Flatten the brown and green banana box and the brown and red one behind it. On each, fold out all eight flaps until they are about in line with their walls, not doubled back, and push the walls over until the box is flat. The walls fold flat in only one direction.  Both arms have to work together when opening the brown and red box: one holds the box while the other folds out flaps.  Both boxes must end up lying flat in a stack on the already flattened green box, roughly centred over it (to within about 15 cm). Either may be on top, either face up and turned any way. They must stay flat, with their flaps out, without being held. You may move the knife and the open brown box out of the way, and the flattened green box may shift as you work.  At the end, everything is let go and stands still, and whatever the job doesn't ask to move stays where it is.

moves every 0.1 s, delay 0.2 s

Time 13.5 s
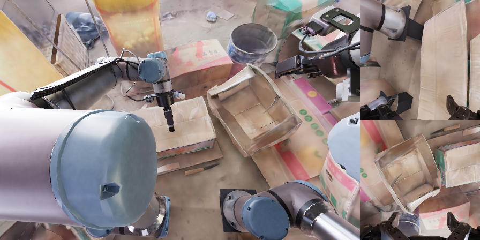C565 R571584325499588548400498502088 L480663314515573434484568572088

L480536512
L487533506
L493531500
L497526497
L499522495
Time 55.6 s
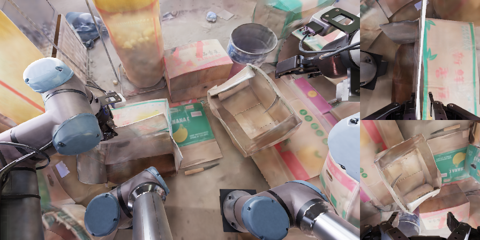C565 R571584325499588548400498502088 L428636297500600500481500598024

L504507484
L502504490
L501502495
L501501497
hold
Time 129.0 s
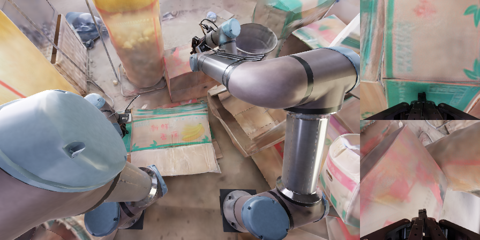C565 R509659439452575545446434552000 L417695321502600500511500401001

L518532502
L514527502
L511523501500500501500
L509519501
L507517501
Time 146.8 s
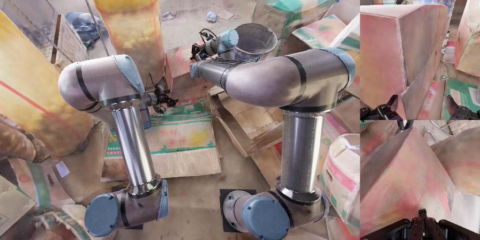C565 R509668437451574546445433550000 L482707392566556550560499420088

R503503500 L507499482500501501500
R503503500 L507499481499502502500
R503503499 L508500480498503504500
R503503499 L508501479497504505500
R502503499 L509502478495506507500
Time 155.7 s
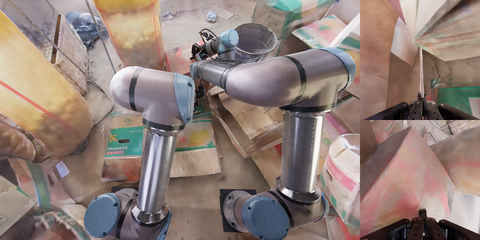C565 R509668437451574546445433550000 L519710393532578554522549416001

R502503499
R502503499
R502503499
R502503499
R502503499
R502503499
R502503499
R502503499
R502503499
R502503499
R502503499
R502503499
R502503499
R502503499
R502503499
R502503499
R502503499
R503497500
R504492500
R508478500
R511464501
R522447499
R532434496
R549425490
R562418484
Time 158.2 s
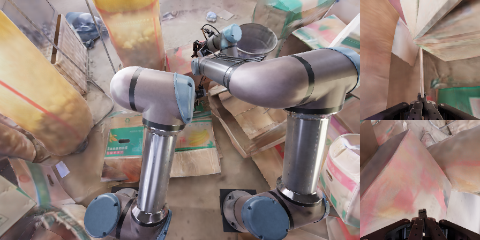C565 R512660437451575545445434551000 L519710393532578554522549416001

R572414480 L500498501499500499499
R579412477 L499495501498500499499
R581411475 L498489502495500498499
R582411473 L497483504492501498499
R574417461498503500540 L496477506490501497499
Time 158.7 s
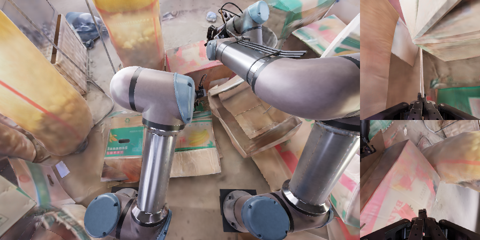C565 R534633430451575545445434551000 L519709393533579552522547415001

R566424449496505499540 L495472507488501496499
R549439431492509498540 L494468506487502496499
R536452415489512497540 L493465506486502496499
R525462401487515496540 L492463504485503496499
R519467390485517495525 L490462503485504496499
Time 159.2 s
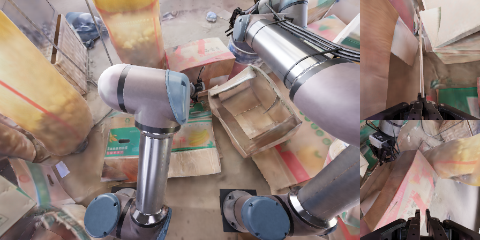C565 R552612413455578543448438558034 L518701395536584541522535409001

R515470383484518495512 L489459502485505496499
R513472379483519494513 L488457502485506496499
R512473378482519494505 L487455503487506496499
R512474377482520494500 L486453504488506497499
R512474377482520494500 L486453504489506497499
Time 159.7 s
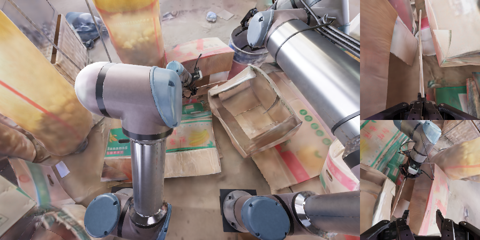C565 R555604382465586537457450575053 L515691395540588527519521404001

R512474376482520494500 L487454505490505498499
R513474376482520495500 L488453505492505498499
R513474376482520495500 L489452505493504498499
R513474378483519495500 L492451504495503499499
R512475380483519495500 L494450504497502499499
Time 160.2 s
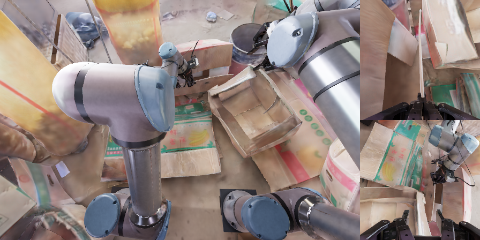C565 R557595341477594524474470592053 L511676397543589514513509401001

R510479399486516495500 L497450503
R509483417488513496500 L499451501
R507488444492509497500 L501455498500499500499
R505492466495505498500 L503459495500498500499
R503495481498503499500 L504466494
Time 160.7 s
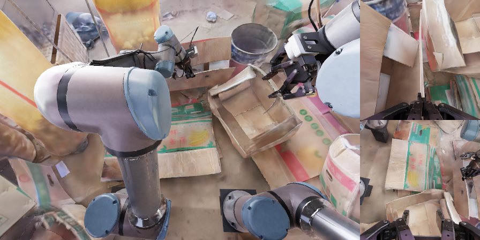C565 R558589314484598514487484598053 L510663398544589512512507401001

R502497491 L504473494500497500499
R501498495 L503481496
R501498497 L502488497
L501492499
L501496499
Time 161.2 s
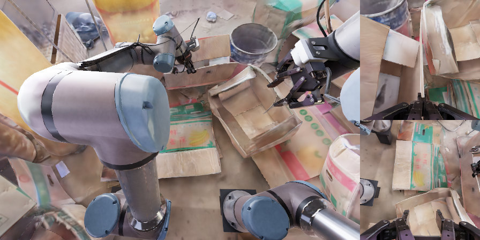C565 R559588310485598512490486599053 L511655396543589513514507401001

L501497499
L500498500
hold
hold
hold
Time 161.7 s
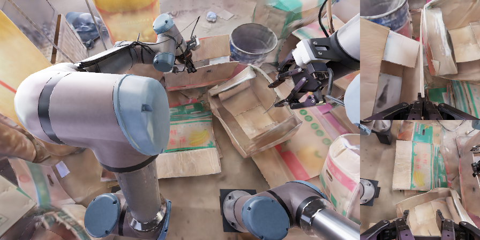C565 R559588309485598512490486599053 L511654396543589513515507401001

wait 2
L502497498
L504495495501499500499
L509489490502496500499
L514484485503494500499
L519480485503491501499
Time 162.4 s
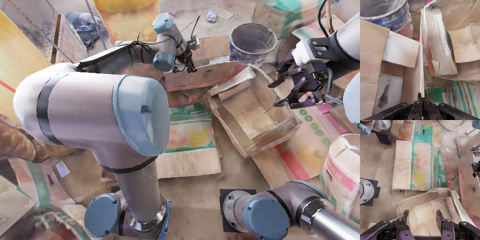C565 R559588309485598512490486598053 L511653395543589514515508401001

L523477486503488501499
L522474495502487501499
L520472504501486500499
L517471511500485500499
L514469517500484500499
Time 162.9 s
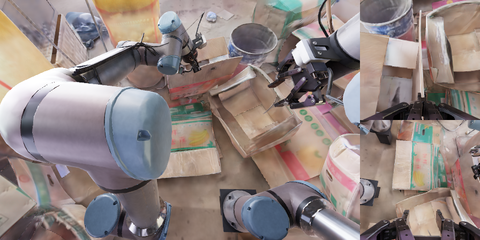C565 R559588309485598512490486598053 L517646392541589520526510404001

L513469518500482500499
L511470518500480500499
L509473518500479500499
L507474518500478500499
L502477519500477500499
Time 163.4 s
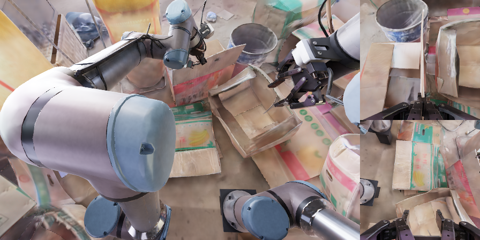C565 R559588309485598512490486598053 L521637397536589528543510410001

L497478521500477500499
L491480522500477500499
L486481522500478500499
L481482520500480500499
L476483519500481500499
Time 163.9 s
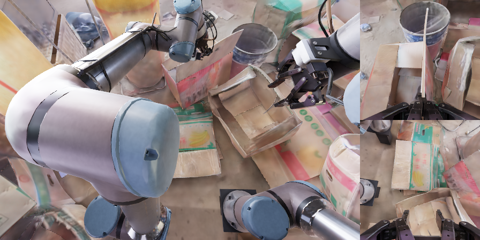C565 R559588309485598512490486598053 L521629403529589536563511423001

L471484516500484500499
L465484514500486500499
L463484509500489500499
L461482506500491500499
L466478500500493500499
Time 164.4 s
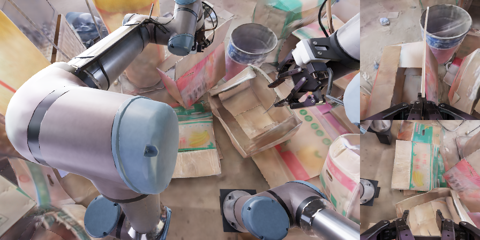C565 R559588309485598512490486598053 L512623408522589540576510436001

L470473496500495500499
L476469491
L480465488
L485462486
L488459485
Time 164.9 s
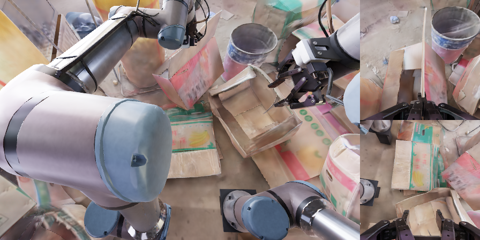C565 R559588309485598512490486598053 L504615407519589541579510440001

L490458484
L491458484501501500499
L491458484501502500499
L491458485501503500499
L492464487500504500499
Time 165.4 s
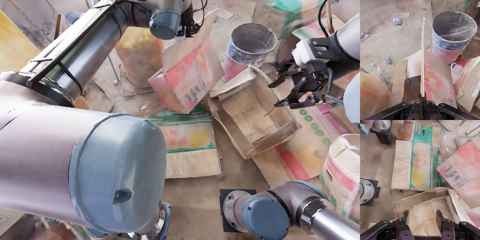C565 R559588309485598512490486598053 L501604403519589541579510440001

L493471490500503500499
L495480493
L497488496
L498493498
L499496500
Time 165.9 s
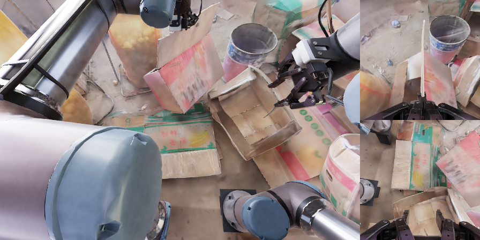C565 R559588309485598512490486598053 L499595399521589541577511437001

L499498500
hold
hold
hold
hold
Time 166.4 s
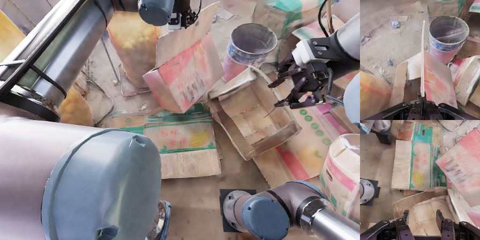C565 R559588309485598512490486598053 L498594399521589541577511437001

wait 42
L498494498501501499499
L495488495
L490475489502502498499
L484463483503503498499
L478456474504506497499
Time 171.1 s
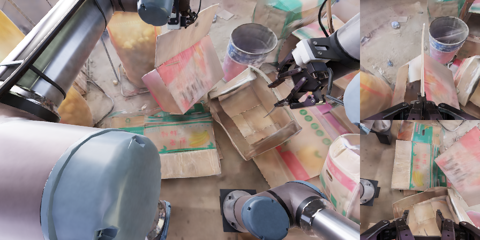C565 R559588309485598512490486598053 L497592398522588541577511437001

L473452467505508496499
L468455460505510496499
L465459455505512495499
L462464450504514495499
L460468447504515495499
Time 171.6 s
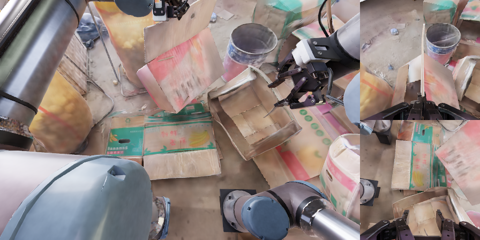C565 R559588309485598512490486598053 L490580390528586543572511432001

L460477444504516496499
L461484442503516496499
L461492440503517497499
L460497438502517497499
L462504438502516497499
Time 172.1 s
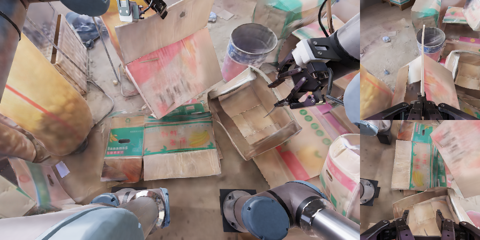C565 R559588309485598512490486598053 L476572373540583540559510420001

L464509439502515497499
L467517439501512498499
L468524439501510498499
L471528441500509499499
L473530443500507499499
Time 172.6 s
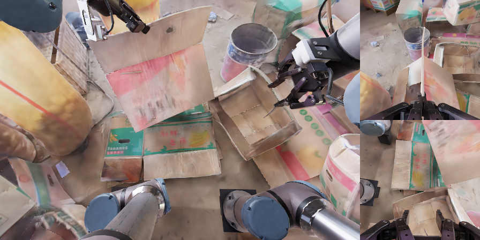C565 R559588309485598512490486598053 L464575355547581535547511412001

L478527452500506499499
L483523460500505499499
L489516473500503500499
L494510483
L497506490
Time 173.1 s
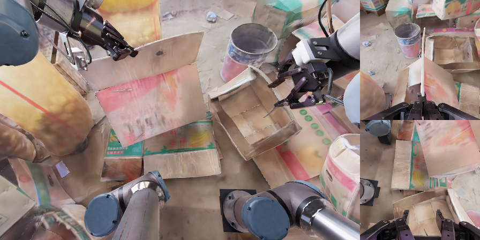C565 R559588309485598512490486598053 L457582342549581532542511410001

L499503495
L500502497
L500501498
hold
hold
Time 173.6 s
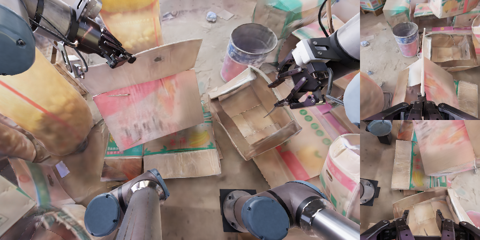C565 R559588309485598512490486598053 L456583340549581532541511409001

hold
hold
hold
hold
hold
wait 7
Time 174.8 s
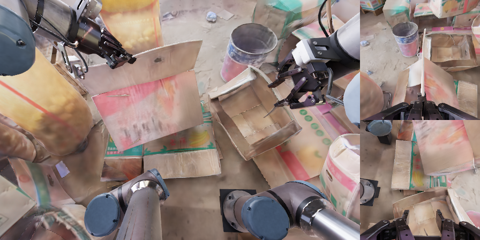C565 R559588309485598512490486598053 L456583340549581532541511409001

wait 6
L504501501
L508502503
L517503505
L525505508
L529507507
L530508506
L524510500
L518512494500499499499
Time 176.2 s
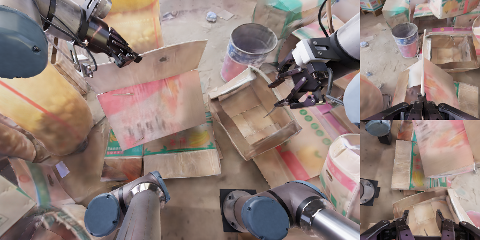C565 R559588309485598512490486598053 L463584342549581532541511409001

L512513487
L508513481500498499499
L507512474
L506512469499499499499
L505511464498499499499
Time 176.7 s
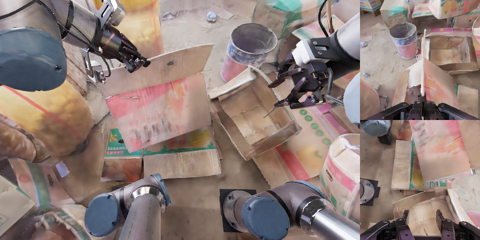C565 R559588309485598512490486598053 L467587338550581532542511410001

L505512460497499499499
L506514456496499499499
L507516454495500499499
L509518451495500498499
L511521449494500498499
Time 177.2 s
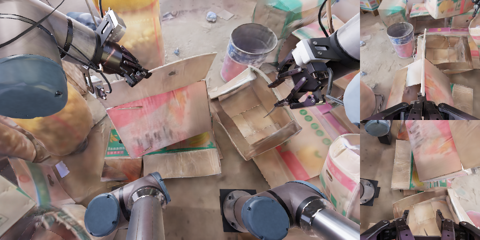C565 R559588309485598512490486598053 L469589327550580532543509410001

L512523449493500497499
L513523450493500497499
L514524453493500497499
L514525455493500497499
L514528457493500497499
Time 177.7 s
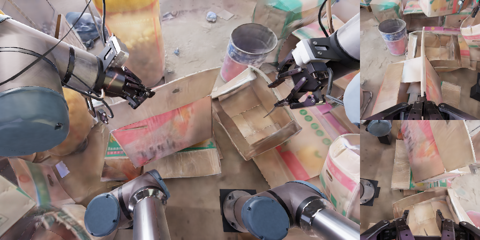C565 R559588309485598512490486598053 L472595312552581527543503410002

L515529459493500497499
L515530462492500497499
L515530464492500496499
L514529468493500497499
L512528472493500497500
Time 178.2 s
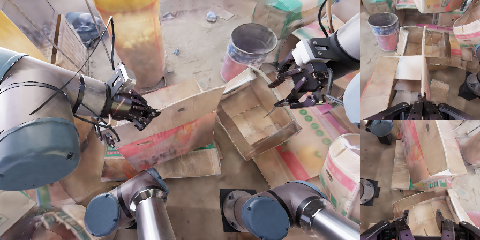C565 R559588309485598512490486598053 L476603299555581521543494410001

L511526476494500497500
L510526479494500497500
L509524480495500497500
L508523481495500497500
L507520484496500498500
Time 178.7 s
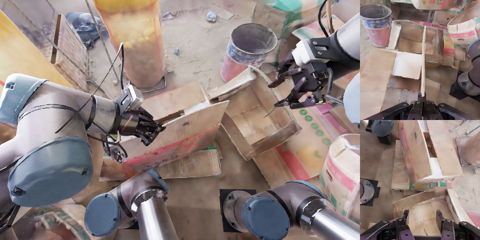C565 R559588309485598512490486598053 L479611291557580515542487410001

L507518486496500498500
L505514489497500499500
L504510492
L502507494
L501505496
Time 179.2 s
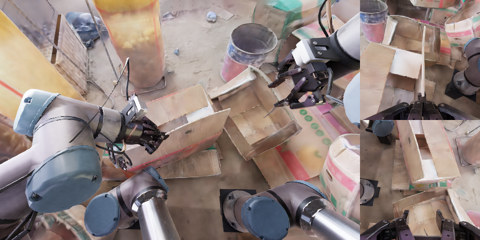C565 R559588309485598512490486598053 L481615288559580513542484411001

L501503497
L500503498
L500502499
hold
hold
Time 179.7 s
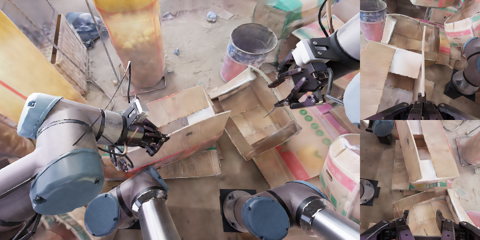C565 R559588309485598512490486598053 L481616287559580512542483411001

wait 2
L500500500500499500540
L500500500500499500540
L500500500500499500540
L500500500500500500540
L500500500500500500540
L500500500500500500540
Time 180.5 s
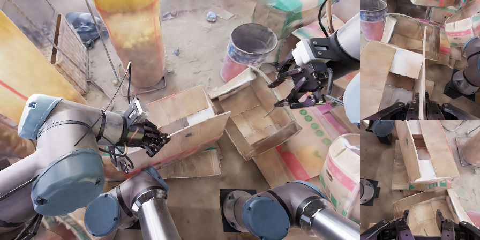C565 R559588309485598512490486598053 L481616287558580513542483411025

L500500500500500500531
L500500500500500500530
L500500500500500500522
L500500500500500500510
hold
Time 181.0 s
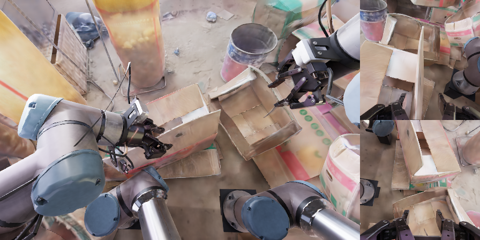C565 R559588309485598512490486598053 L481616287558580513542483411068

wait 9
L500499500
L500498501
L499488502499501502500
L498479504498501503500
L491468511497502508518
L484461518496503511518
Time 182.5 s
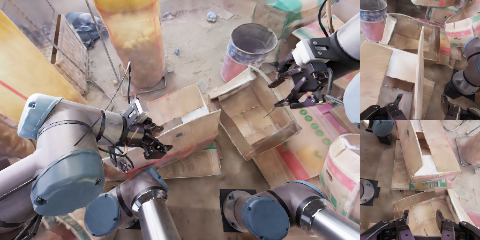C565 R559588309485598512490486598053 L481614287558581512542483411070

R495501500499499500500 L472461531494504517518
R491503499499498499500 L461463542492505521518
R475507495496495498500 L452468552492505524507
R460511491494493496500 L446472558493505527500
R443516486491490495500 L441483561501503528500
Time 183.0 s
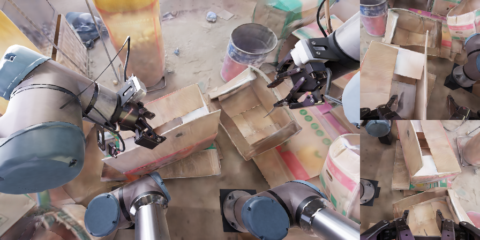C565 R557588309485598511488487598053 L474604294545589505541484410088

R430520483489488494500 L437492562508501529500
R420523481488486493500 L435501560516499529500
R413525479487485492500 L434507558522498529500
R412525478487484492500 L433511556526498529500
R412524478487484492500 L433515554529497528500
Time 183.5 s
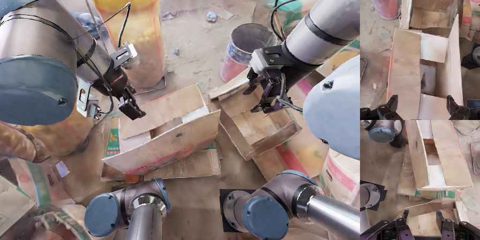C565 R535595305490599498475500597053 L454602315515598514542506410088

R414523477488486493500 L442512545526498524500
R417523476489487493500 L451510537522498520500
R426521475492491495500 L467507524515498514500
R435520474495494496500 L480504515509499509500
R442518474497497498500 L489502508505499505500
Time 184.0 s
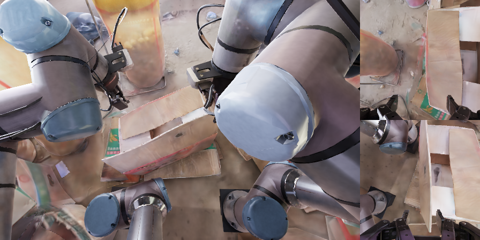C565 R512601300498599485463513592053 L439605328493593537539537416088

R448517474 L495501504502500502500
R458514477 L498500502
R467511482
R479508488
R487505492
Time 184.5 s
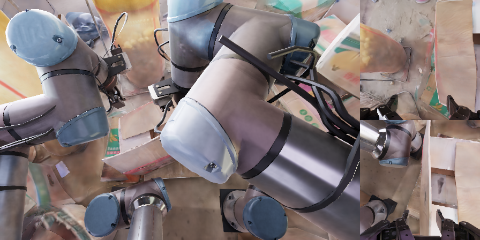C565 R495606293500599483460516590053 L437606330490591541538542418088

R493503496
R497502498
R498501499
hold
hold
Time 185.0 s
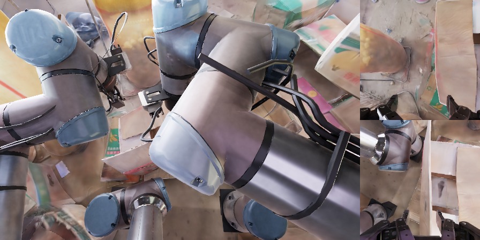C565 R492607292500599483460516590053 L437606330490591541538542418088

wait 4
L497500502
L495501505
R498501500 L487503512
R496501500499500499500 L480504520
R489504499497500498500 L474506526
R483506499495500498500 L470507529
R477508498493500497500 L473506526
